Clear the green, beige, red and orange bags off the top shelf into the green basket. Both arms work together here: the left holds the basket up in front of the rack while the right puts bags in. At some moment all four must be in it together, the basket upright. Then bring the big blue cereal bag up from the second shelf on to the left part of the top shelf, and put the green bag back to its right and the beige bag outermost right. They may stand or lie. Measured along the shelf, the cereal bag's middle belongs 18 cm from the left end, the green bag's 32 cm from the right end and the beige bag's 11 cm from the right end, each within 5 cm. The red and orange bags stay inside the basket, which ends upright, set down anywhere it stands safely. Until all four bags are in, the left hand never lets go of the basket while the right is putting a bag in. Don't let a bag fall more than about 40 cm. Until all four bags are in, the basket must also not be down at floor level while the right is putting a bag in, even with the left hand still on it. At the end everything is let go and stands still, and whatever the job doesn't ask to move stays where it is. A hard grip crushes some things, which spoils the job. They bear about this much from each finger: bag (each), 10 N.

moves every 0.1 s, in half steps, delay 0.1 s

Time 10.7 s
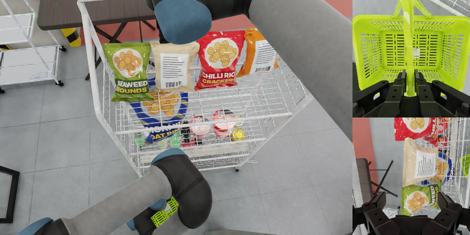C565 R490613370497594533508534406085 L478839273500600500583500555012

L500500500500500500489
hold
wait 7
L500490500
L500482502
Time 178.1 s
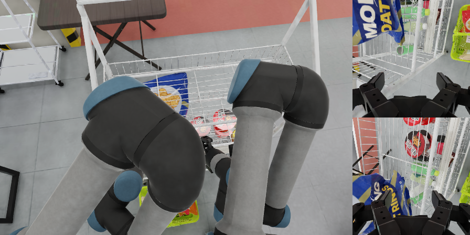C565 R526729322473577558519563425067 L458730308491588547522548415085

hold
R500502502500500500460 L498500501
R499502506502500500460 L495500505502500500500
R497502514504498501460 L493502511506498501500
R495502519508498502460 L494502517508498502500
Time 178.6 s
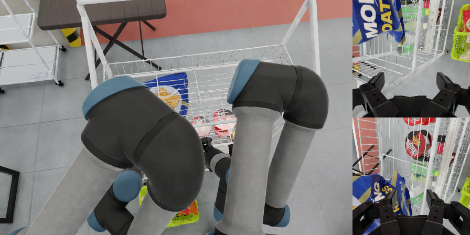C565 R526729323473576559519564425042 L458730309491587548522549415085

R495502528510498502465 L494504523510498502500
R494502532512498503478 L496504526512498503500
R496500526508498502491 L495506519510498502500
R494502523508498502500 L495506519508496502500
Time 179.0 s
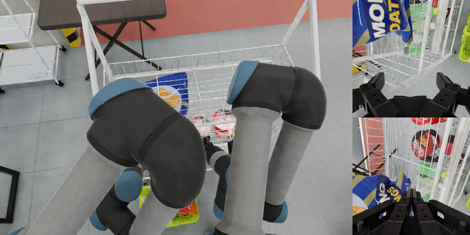C565 R525730328471572563519568430001 L457730313489584553522554419085

R494502525510498502500 L495506521508498502500
R493502527510498502500 L495506521510498502500
R493500527510498502499 L493506521509498504500
R493500527510498502499 L492506523509496504500
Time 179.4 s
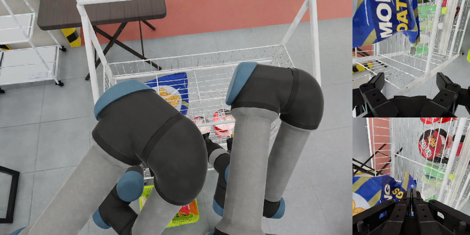C565 R524730332469568566519573434001 L456731317487580558522559423085

R494500525510498502499 L495506521508496502500
R494502525510498502499 L495506521510498502500
R493502527510496502499 L494506523510498502500
R494502525510496502499 L493506521509498504500
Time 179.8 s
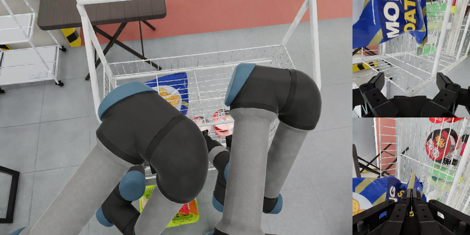C565 R523730337468564570519577439001 L456731321485577563523564427085

R494500525510498502499 L493508521508498502500
R495502528510498502499 L492508523510498502500
R494502525507498504499 L493506521510498502500
R494502525507498504499 L493506519509498504500
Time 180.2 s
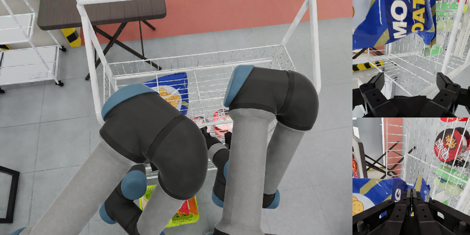C565 R522730342465559573519581444001 L455731325483572567523569431085

R495502528508498502499 L493506521507498504500
R495502528508498502499 L495506521507498504500
R494502525508498502499 L493506521508496502500
R493504527507498504499 L493506521508496502500
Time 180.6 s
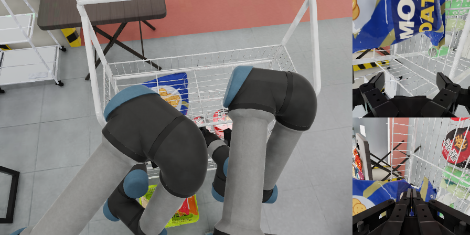C565 R521731347463555575519584449001 L454731329481568570523573435085

R493504527508496502499 L493508521506496501500
R493504527506496501499 L493508521505498503500
R493502527506496501499 L493508521505496503500
R493502529 L492508523505496503500
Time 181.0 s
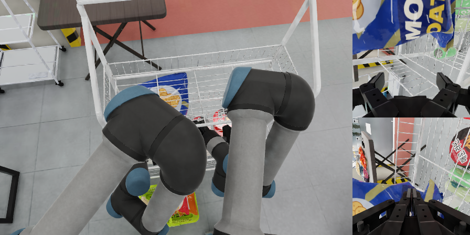C565 R520731352461550577519586453001 L453732333479565573523576439085

R493502529505498503499 L492506523503496503500
R492504531505498503499 L492508523503496503500
R492502531505496503499 L493508521503496503500
R493502529504496501499 L493508521506496501500
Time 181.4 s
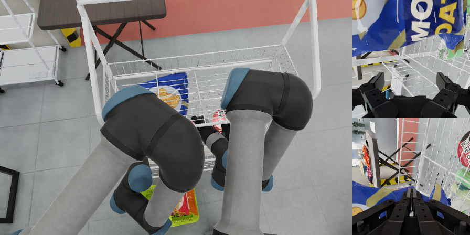C565 R519732358459547578518588456001 L453732337476562574523578442085

R493502529504496501499 L490508522506496501500
R492502531506496501499 L490508522506496501500
R492502531506496501499 L492506523503496503500
R491502529505496503499 L493508521503496503500
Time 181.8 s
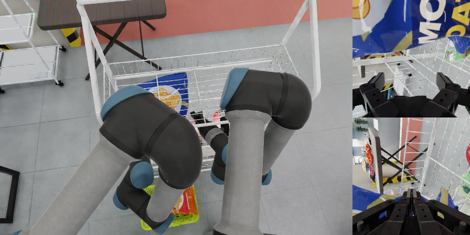C565 R518732364457544579519590460001 L452733341474559576524580446085

R491502529 L493508521503496503500
R491504529503496503499 L492506523505496503500
R493504529506496501499 L490506522505498503500
R493502529506496501499 L491508520505498503500
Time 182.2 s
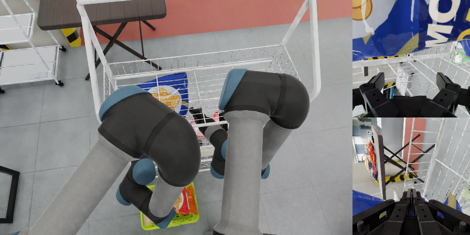C565 R516732369454541579518591463001 L451733346472556577524582449085

R496502517 L493508511
R494502515503498503499 L493508511503498503500
R496502516 L493508513503498503500
R495502521505498503499 L492508515505496503500
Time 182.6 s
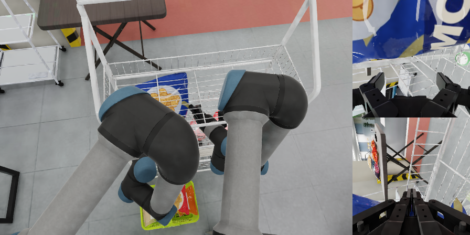C565 R515733373453539579518592466001 L451733348470554579524584452085

R497502514 L494508509
R495504511506500501499 L494508509503498503500
R495504511508500502499 L495510511505500503500
R497504514509500504499 L495510511507500504500
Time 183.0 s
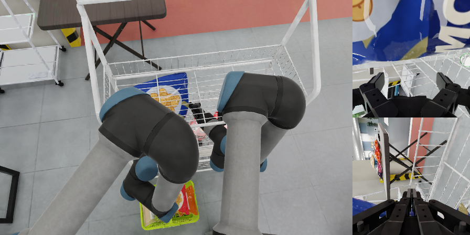C565 R515733376452535581517594470001 L450734351468550580523586455085

R497504512509498504499 L493510511509500504500
R498506510509500504499 L494510509509500504500
R498504508507500504499 L494510507507500504500
R500504508507500504499 L495510505507500504500
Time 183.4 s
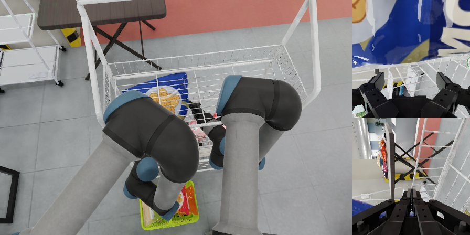C565 R514734378451529582515596475001 L450734353467545583521589460085

R499504506507500504499 L495508505507500504500
R501504504 L495508503
L498506501
R501502502 L498506501501500502500
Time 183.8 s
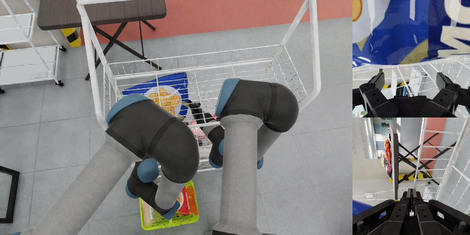C565 R514734379450525583513597479001 L450735354467541585520591463085

R498502501 L500506502
R496500501 L502506500
R495500497 L504506501
R495500497 L504506501
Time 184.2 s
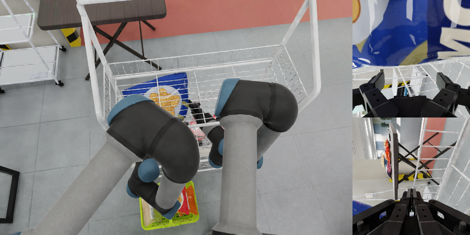C565 R513734379450525583513597478001 L450735354466540585519591464085

R495500497 L504506501
R495500497 L504504501
R495500497 L504504501
R493500496 L504504501
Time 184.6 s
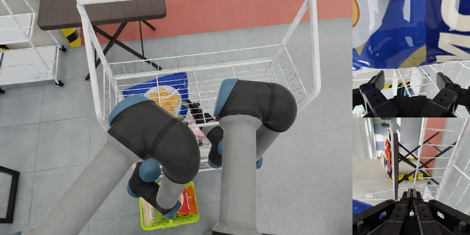C565 R513734379450525583513597479001 L451735355466541585519591464085

R493500496 L506504501
R493500496 L505502503
R493500496 L505502503
R493500496 L505502503
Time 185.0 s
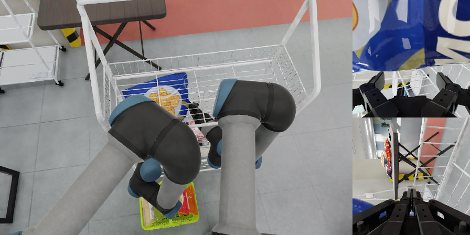C565 R512734379450525583513597479001 L451735355466541585519591464085

R493500496 L505502503
R495500497 L503502503
R497500497
R497502497
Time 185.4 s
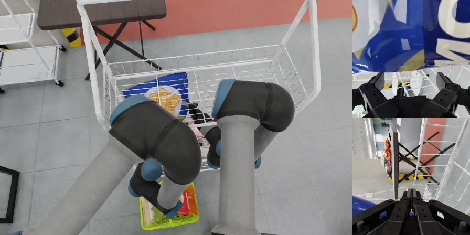C565 R511734378450525583513597479001 L452736355466541585519591464085

R497500497
R499500498
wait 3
R498500500 L502502499
R496500499 L504502501
R495500497 L506502501
R495500497 L506500501
R495500497 L504500501
R494502499 L504500501
R496502499 L504500501
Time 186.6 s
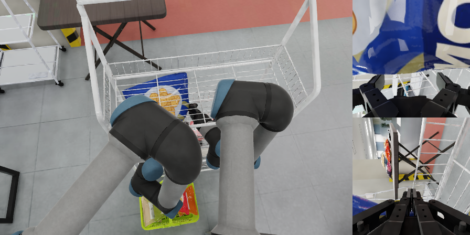C565 R511734378451525583513597479001 L452736356466540585519591464085

R496502499
R497502497 L504500501
R497502497 L504500501
R497502497 L504500501
R497502497 L504500501
R497502497 L504500501
R497502497 L504500501
R497502497 L504500501
R497502497 L504500501
R497502497 L504500501
R495502497 L506500501
R493502496 L508500502
R491502496 L510500502
R489502495 L512500503
R491502496 L510500502
R491502496 L510498502
R491502496 L512498503
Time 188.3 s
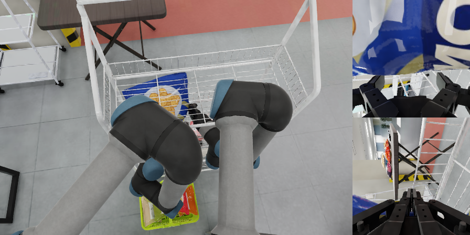C565 R510734378451525584513597479001 L453736356465541584519591464085

R491502496 L510498502
R491502496 L510498502
R491502496 L512498503
R491502496 L512498503
R491502496 L510498502
R491502496 L510498502
R491502496 L512498503
R491502496 L512498503
R491502496 L510498502
R491502496 L510498502
R491500494 L510498502499502498500
R491500494 L510498500
R492500490496498499499 L511496499495502495500
R492498490492498498499 L511494497493502494500
R493496486489498495499 L512492493489502493500
R494494484489498495499 L513490491489502493500
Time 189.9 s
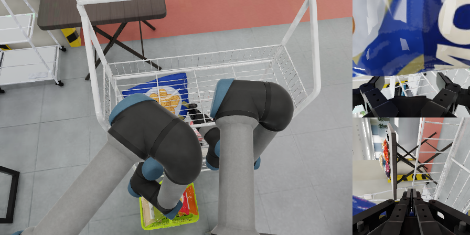C565 R511734377452528583514596476001 L453736355466544583520590460085

R495494480489498495499 L513488489489502493500
R495494480489498495499 L513488489491502494500
R496496484491498496499 L512488493493502494500
R496496484495498497499 L512490493495502495500
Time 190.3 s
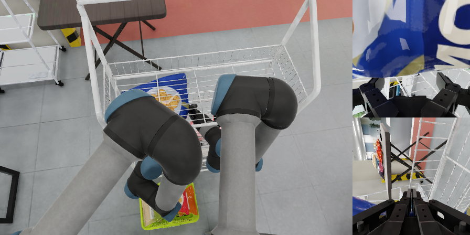C565 R511733374453535581516594469001 L453736352467551579522586454085

R496498484496498499499 L512490495497502495500
R496498483496500499499 L512490493
R498498485 L514490495499502496500
R497496487496500499499 L514490495499502496500
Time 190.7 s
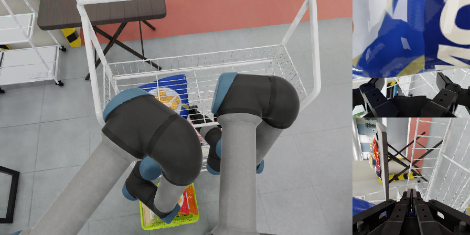C565 R511733372453538580517592466001 L453735350468554578523584451085

R497496489 L513490499
R497498489 L513490499499502496500
R496498491498498500499 L512490501
R497498489 L513490499
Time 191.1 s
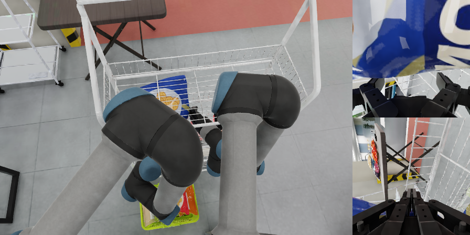C565 R512733370454539580517592465001 L454735348469556577523583450085

R497500489 L510490500
R496500491498500500499 L511490499501504496500
R496500491 L510490500
R496500491 L512490501
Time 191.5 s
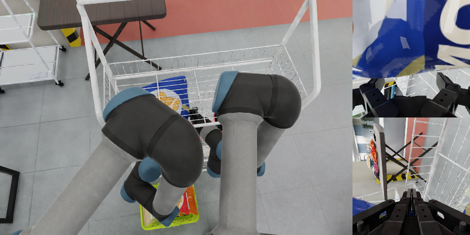C565 R512733369454540579518591464001 L454735347470556577523583449085

R496500491 L510490500
R496500491 L510490500
R496500491 L510490500
R496500491498500500499 L510490500500502498500
